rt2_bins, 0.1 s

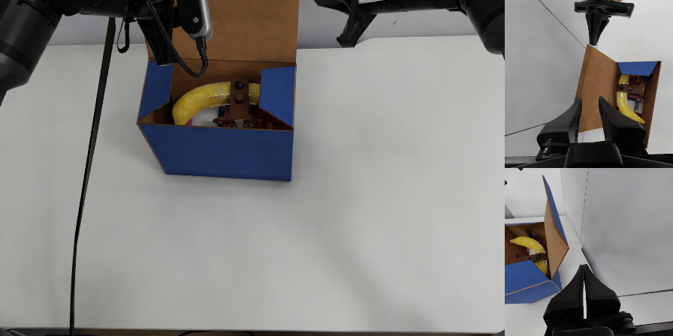R 505 -91 291, 41 75 -52, 91 -38 15, 0. L 441 91 363, 53 -46 -71, -84 -17 -52, 29. Camera -11 -21 851, 40 5 -92, 1 -100 -5

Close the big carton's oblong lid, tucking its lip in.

0 128 129 128 128 128 128 255 130 127 129 131 125 124 178
